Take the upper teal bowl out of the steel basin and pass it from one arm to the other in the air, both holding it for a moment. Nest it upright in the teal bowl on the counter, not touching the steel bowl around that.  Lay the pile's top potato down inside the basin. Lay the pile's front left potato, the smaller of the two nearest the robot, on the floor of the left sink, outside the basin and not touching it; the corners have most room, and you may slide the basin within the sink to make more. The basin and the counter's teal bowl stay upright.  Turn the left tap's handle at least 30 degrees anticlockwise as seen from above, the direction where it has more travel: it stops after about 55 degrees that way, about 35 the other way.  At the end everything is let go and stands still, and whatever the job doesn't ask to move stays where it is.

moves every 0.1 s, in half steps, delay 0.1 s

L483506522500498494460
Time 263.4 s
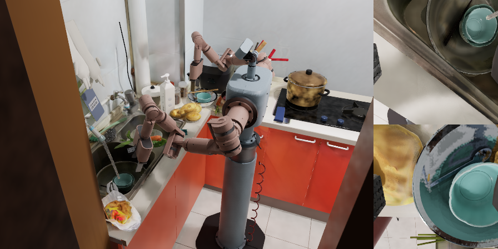C534 R508763750495600499536503593082e557730770 L432765558470595511470480593082e483740583

L461510544500498489460
L438516577499500481463
L421520599498498475476e470456499
L420544601500498472490e458460482
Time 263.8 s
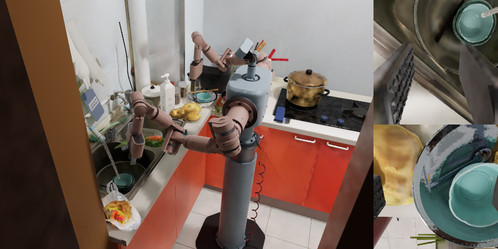C534 R508763750495600499536503593082e557730770 L424768570481598510465484592029e482735585

L425570586499498470500
L445600561497500482500
L461620542496502495500
L479638522494500496500
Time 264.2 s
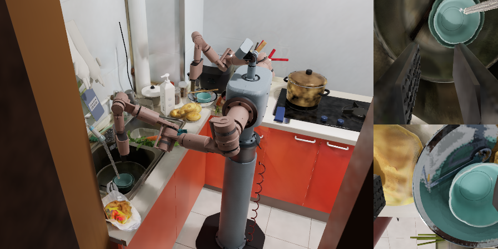C534 R508763750495600499536503593082e557730770 L410784586496600508461491592023e476730581

L487642512494500496500
L491634504
L494624502496500500500
L496588500
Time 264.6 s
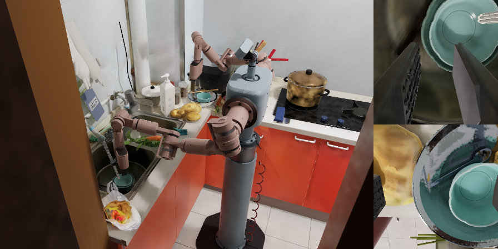C534 R508763750495600499536503593082e557730770 L408812589498600505461495592023e477738577

L496558501
L496526500
L497508499
hold
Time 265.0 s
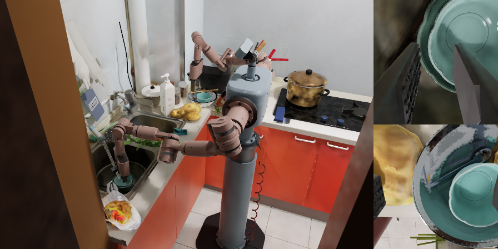C534 R508763750495600499536503593082e557730770 L407822589498600503462496592023e477741575

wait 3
L498518501499500498500
L500536500
L502540499
L502538499
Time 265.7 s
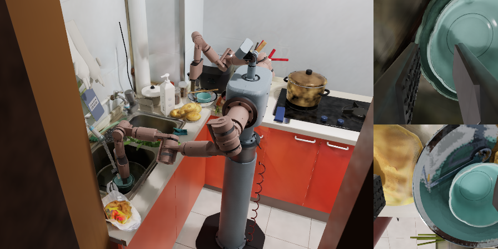C534 R508763750495600499536503593082e557730770 L407826590499600503462497592023e476741574

L502522499
L499506498
hold
hold
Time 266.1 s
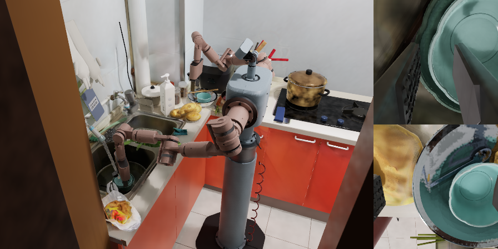C534 R508763750495600499536503593082e557730770 L408830589499600503462497592023e476742573

hold
L500502500
L500504500
L500506500
L500506500
L500504500
L500504500
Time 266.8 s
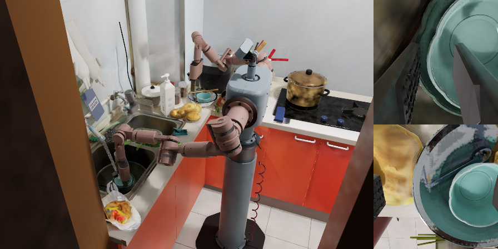C534 R508763750495600499536503593082e557730770 L407831589499600503462497592023e476742572

L500504500
L500504500
L500500500
hold
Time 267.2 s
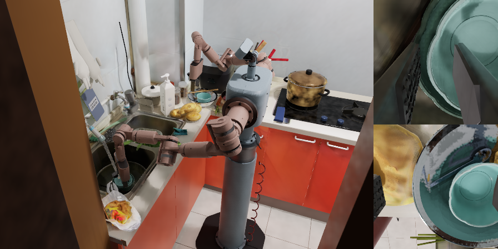C534 R508763750495600499536503593082e557730770 L407832589499600503461497592023e475742572

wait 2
R500500500500500500460 L502502495500500500477
R500500500500500500460 L503502492500500500477
R495482478500500500474 L504502494
R491462456500500500487e478456498
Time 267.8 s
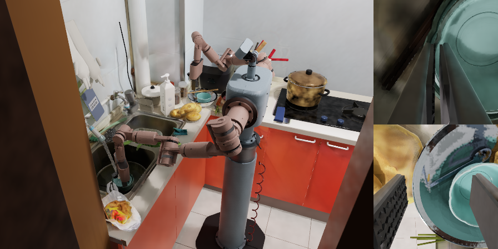C534 R509762750495600499536502593043e556729769 L407832588498600503461496592002e476743572

R484436422500498500494e452436483
R480416407
R464424385497500499500 L497498510
R456438375492506497500 L494498517
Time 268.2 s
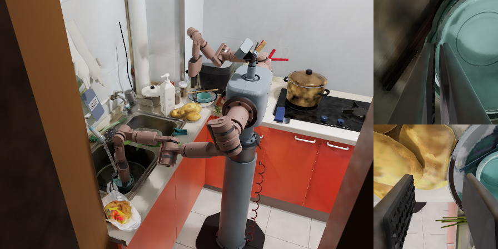C534 R505750734496600499538503593035e546719763 L407832588498600503461497592002e476743572

R447464368482520488500e435450425 L494494522
R438482368473532481500e450456430 L494492522
R436498373472534479500 L496466512
R433504372472534479500 L498440505
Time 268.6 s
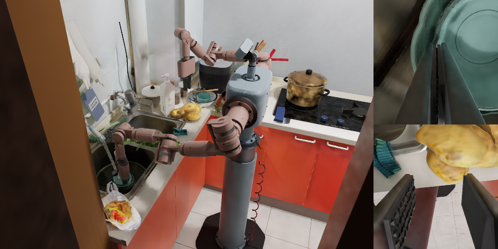C534 R494744708505599484555511583034e532711747 L407830592499600503461497592000e474740573

R432508370472534479500 L499418503
R432508370470534480500 L501408502
R500500500500500500500 L500500500
R500500500500500500500 L500500500
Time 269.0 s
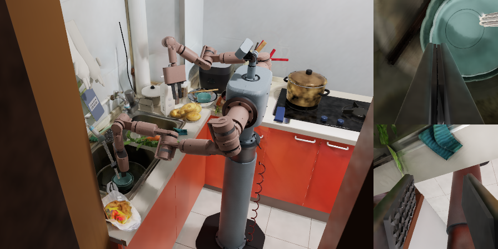C534 R482745686511593466572516567034e525709731 L406817592498600503461497592000e475737576

R484502483494510496500 L509488496
R490502476495504498500 L496482500
hold
hold
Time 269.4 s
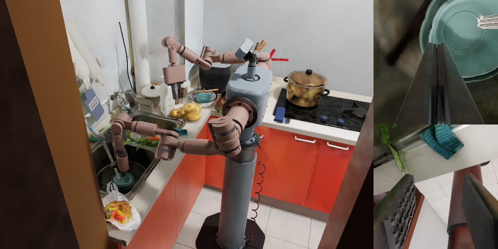C534 R481745684511593464574516565034e525709731 L406816592499600503461497592000e475737576

hold
L499516498500500500522
L497536499500500500522
L497538499500500500510
L499532496
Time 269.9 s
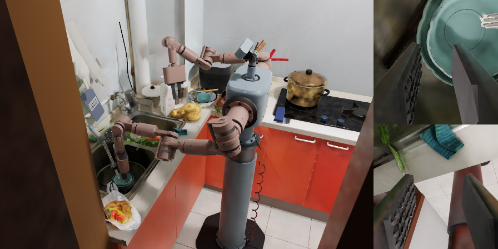C534 R481745684511593464574516565034e525709731 L407821592499600503462497592021e475738575

L499518496
L499506498
hold
hold
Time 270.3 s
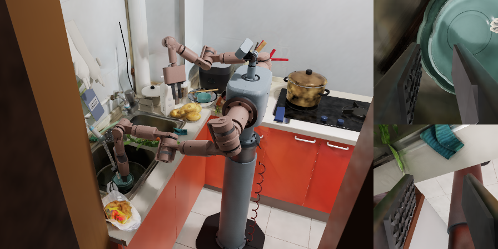C534 R481745684511593464574516565034e525709731 L407824592499600503462497592021e475739574

hold
L500502500
L500504500
L500504500
L500504500
L500506500
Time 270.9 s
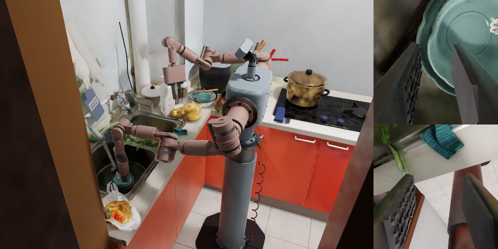C534 R481745684511593464574516565034e525709731 L406824592499600503461497592021e475739574

L500506500
L500506500
L500506500
hold
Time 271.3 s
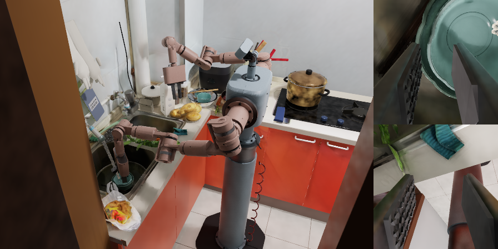C534 R481745684511593464574516565034e525709731 L406825592499600503461497592021e475739574

L500504500
L500504500
L500506500
L500506500
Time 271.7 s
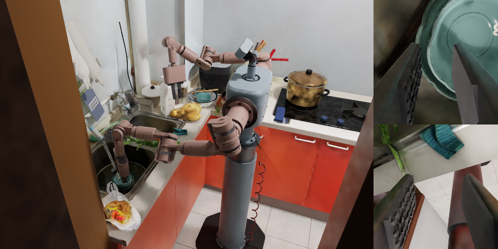C534 R481745684511593464574516565034e525709731 L406826592499600503461497592021e474739574

L500506500
L500504500
L502504499
L500506500
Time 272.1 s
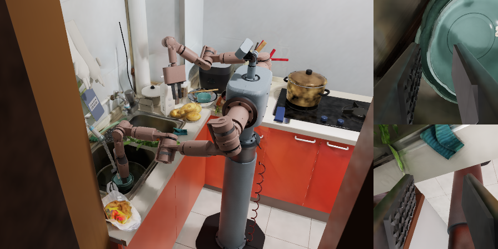C534 R481745684511593464574516565034e525709731 L406827592499600503461497592021e474739573

L500506500
L500504500
hold
L500504500
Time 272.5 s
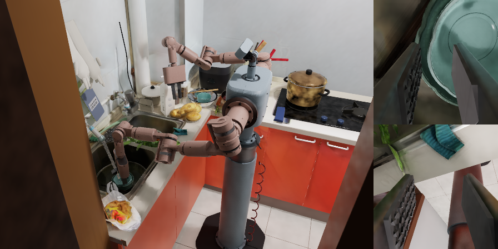C534 R481745684511593464574516565034e525709731 L406828592499600503461497592021e474740573

L500506500
L500506500
L500506500
L500506500
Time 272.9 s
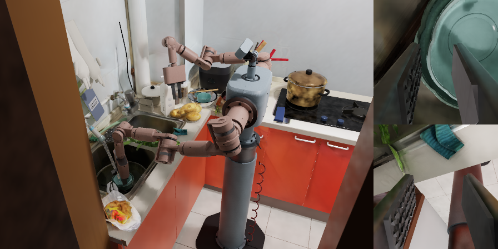C534 R481745684511593464574516565034e525709731 L406829592499600503461497592021e474740573

hold
L502504499
L500504500
L502506499
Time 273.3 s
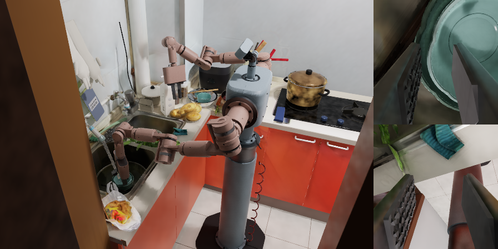C534 R481745684511593464574516565034e525709731 L406830592499600503461497592021e474740572

L502506499
L500504500
L501506502
L500506500
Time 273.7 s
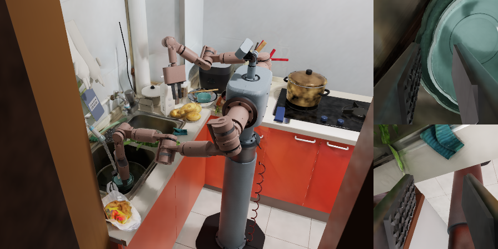C534 R481745684511593464574516565034e525709731 L406831592499600503461497592021e474740572

hold
L500504500
L501504502
L500500500
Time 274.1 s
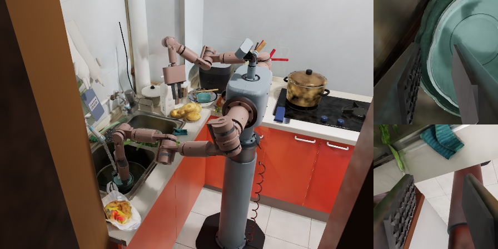C534 R481745684511593464574516565034e525709731 L406831592499600503461497592021e474740572

hold
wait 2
L501502497500500500478
L502502495500500500478
L503502497
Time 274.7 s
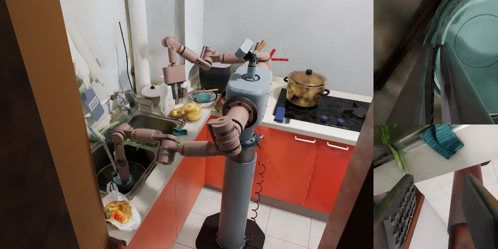C534 R481745684511593464574516565034e525709731 L406831591499600503461497592003e474740572

hold
hold
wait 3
R488502477496506495500 L500490500
R477504453490512491500 L500480500
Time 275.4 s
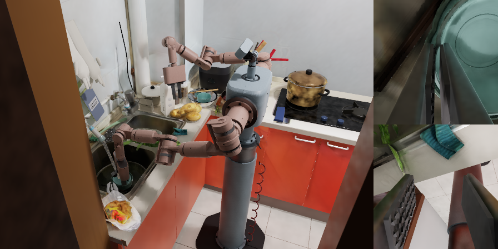C534 R480745684511592464575516564034e525709730 L406831591498600503461496592003e474741572

R470504437487514490500 L500462500
R466504432485516491500 L500448500
R469502439488514492500 L499436503
R475502450490512491500 L499430503
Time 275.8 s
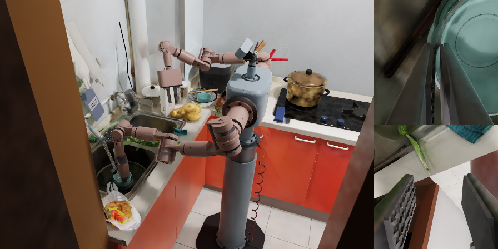C534 R474746672513588454583516554034e523707723 L407824590499600503461497592003e475740574

R489500472494506496500 L501424502
R496500491 L504420500
L509404501
L513390499
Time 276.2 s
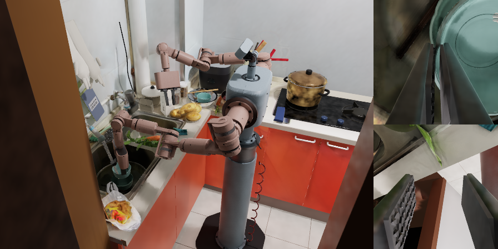C534 R472746667513586451585515550034e522706720 L408808590500600503461497592003e476736578

L513382499
L513382499
L513382499
L514382498
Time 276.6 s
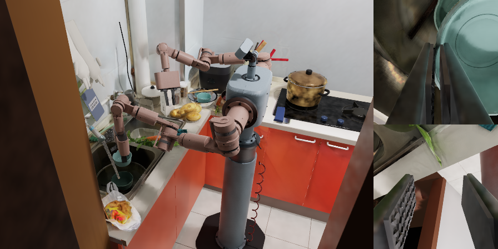C534 R472746667513586451585515550034e522706720 L411785590500600503461497592003e475728582

L513390499e483454500
L511398500e481456497
L506426498
L504450499
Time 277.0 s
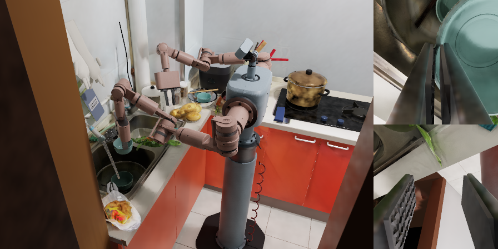C534 R472746667513586451585515550034e522706720 L414764590499600503462497592003e473719583

L502476499
L500492500
hold
hold
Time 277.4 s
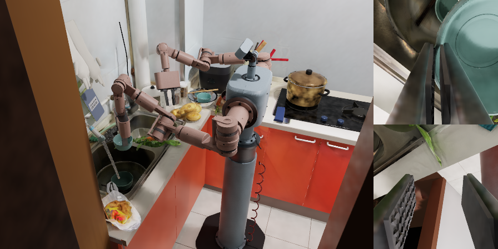C534 R472746667513586451585515550034e522706720 L415760590499600503462497592003e472716583

hold
Le500498500
L498502501e497496499
L494504502497498499498e497490499
L491506504495498498498e495484498
L490506506494498496498e492478497
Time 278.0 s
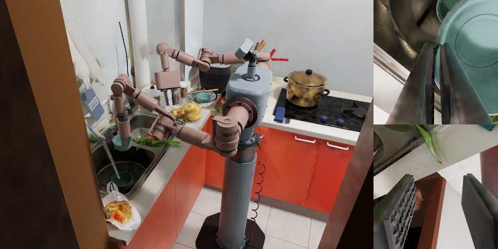C534 R472746667513586451585515550034e522706720 L414760590500600502461498592003e472715583

L488508507494498496498e491474495
L487508510494500496498e491472495
L488510513492500497498e491470495
L487510516492500497498e491466495
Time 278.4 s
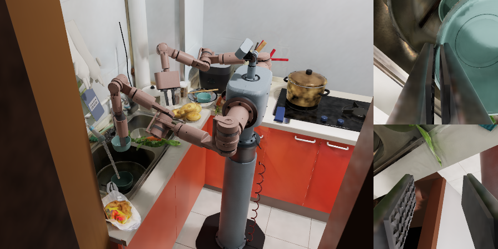C534 R472746667513586451585515550034e522706720 L412763592503600497459504591003e470709582

L489510520493502499498e491464493
L491510525493506499498e493462492
L495510530491506499498e493458492
L499508535492508501498e494456491
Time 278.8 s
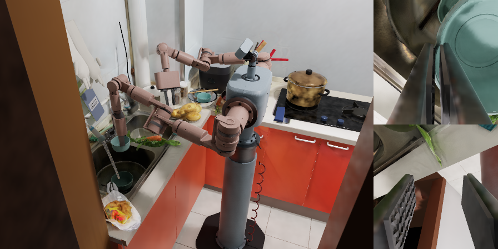C534 R472746667513586451585515550034e522706720 L410765596504599491461510591003e468702580

L503506540495512504498e497458493
L507504545495514504498e499456492
L516506556497514503498e494448485
L519500559500518504499e497446486
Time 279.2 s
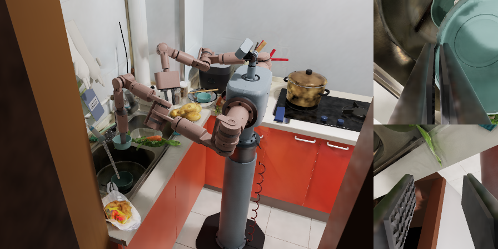C534 R472746667513586451585515550034e522706720 L411767604501599486467514593002e467693578

L524496559501518508499e500444489
L530492559501520508499e496442480
L538488562504524509499e500452483
L548490565506522509499e501452482
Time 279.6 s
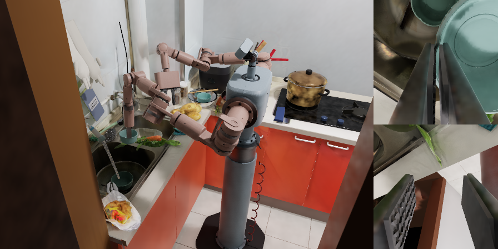C534 R472746667513586451585515550034e522706720 L417767617494599487479512597002e467683575

L557486566507524508499e503454481
L560482562510524509499e503456481
L567482559510526509499e503456481
L569480554509524507499e507460484
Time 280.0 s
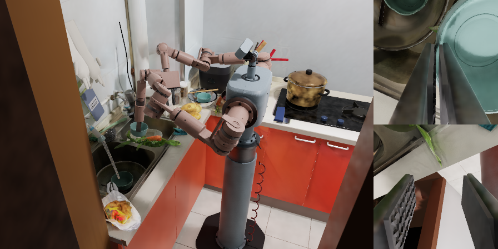C534 R472746667513586451585515550034e522706720 L429765630486599494495505600002e468674572

L571482549510524504499e508464488
L571482543510522504499e507466484
L570482534510520504499e507470486
L568484529509520505499e506474487
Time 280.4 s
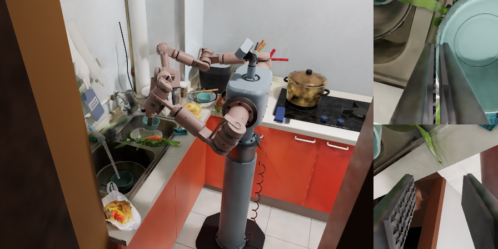C534 R472746667513586451585515550034e522706720 L444762640483598504511498599002e469667569

L561486523508518503499e506478489
L552490518507516501499e505480491
L541490511504512500499e506484493
L532492509503508501499e505490496
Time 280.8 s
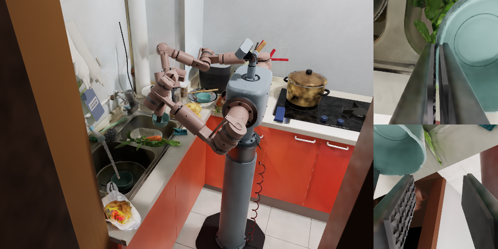C534 R472746667513586451585515550034e522706720 L455760644482598511523494597002e470663567

L517496506e501494497
L508498503e501496497
hold
hold
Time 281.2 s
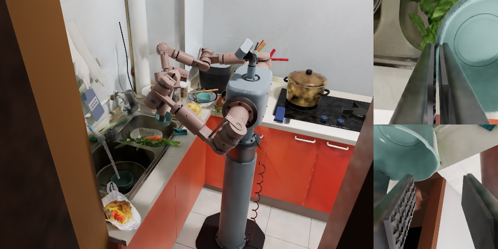C534 R472746667513586451585515550034e522707720 L458759644482598512525493597002e470662567

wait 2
R503524490
R504546483
R504558479
R504558479
R505550481
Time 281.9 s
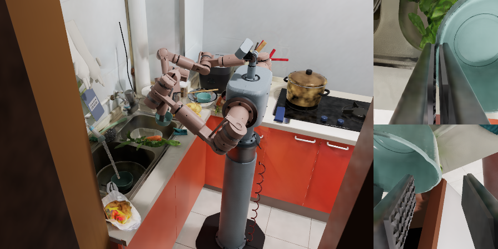C534 R472755664513586451585516550034e523713719 L458759644482598512525493597001e470661567

R504540483
R503522490500500500466
R503508497499500498466
R499500498500500500490
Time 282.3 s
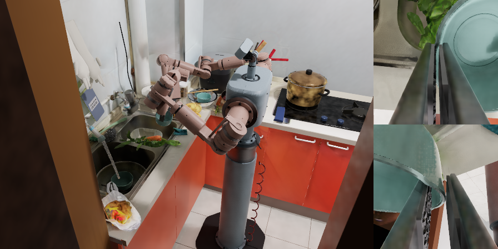C534 R472762662513586450585516550010e523718718 L459759645482598513526492596001e471661567

R500500500500502500492
R500500500499502498492
R500500500499502498492
hold
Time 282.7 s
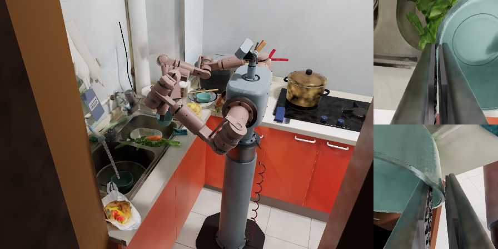C534 R473762662514586451584516551009e523718718 L459759645482598513526492596001e471661567

hold
hold
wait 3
L500500500502500499530
L500500500502500499530
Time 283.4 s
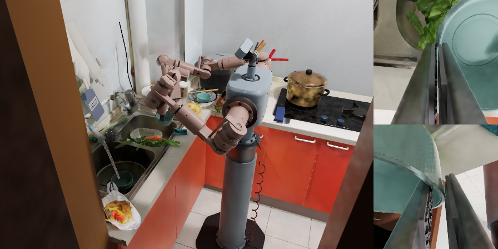C534 R473762661514586451586515550009e523718718 L459758645482597513525492596009e471661567

L499500498500504500513
L500500500
hold
hold
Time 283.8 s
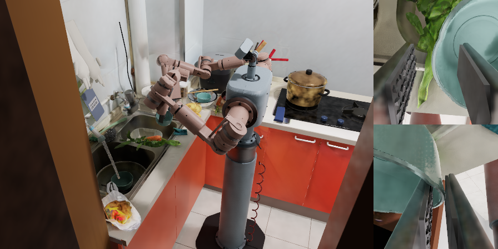C534 R473762661514586450586515550008e523718718 L459758645482597513525491597030e470661566

L503478492
L505458485
L492448464
L478450444
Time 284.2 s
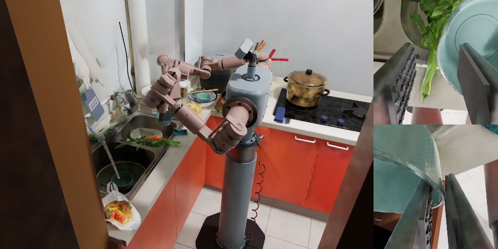C534 R473762661514586450585515550008e524718718 L459753642482597513525491596030e470659563

R515494522 L453450420
R530488542 L437450407
R550480575 L410458420503500514470
R565474597 L391468438506502526470
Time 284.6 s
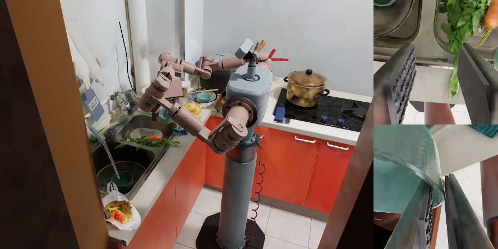C534 R477759667514586450585516550008e525721724 L449744627480597514526492596018e466654547

R571476612 L377476457508504536493
R572476615 L371482470509502539500
R569482619502492499492 L370486477511504539500
R566486620501484497492 L371488479509504537500
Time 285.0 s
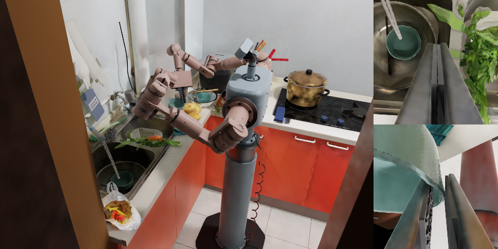C534 R492754689515586451584515552008e532726740 L423739619457588520531494595000e463654534

R563490624501464491492e529448577 L371490479509502537500
R560492627502446488492e518418562 L371492481509504537500e469552456
R555494631504444488492 L373494478508504536500e467566455
R552496630506446487492 L373496478508504536500
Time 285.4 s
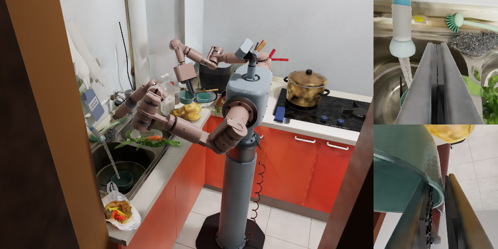C534 R505753714534584458563512576008e537717753 L396735615435571527535496594000e459661525

R552498628505448485492 L386496479507504534500
R552498628505446485492 L400498482507502527500
R552498628506446487492 L430500487506502519500
R550498629506446489492e512448514 L455502490503502512500
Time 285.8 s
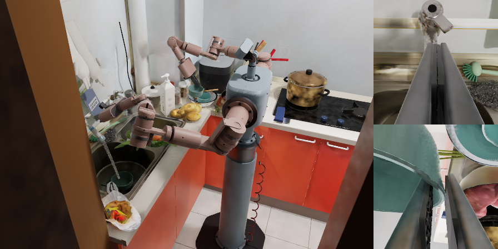C534 R516753741555581479526508596008e538703756 L374733612421553532537499593000e454672519

R544504616506450489492e515464516 L481502495
R537506604506454489492 L495502498
R526520580504476494492 Le497512499
R515532565 Le497514499
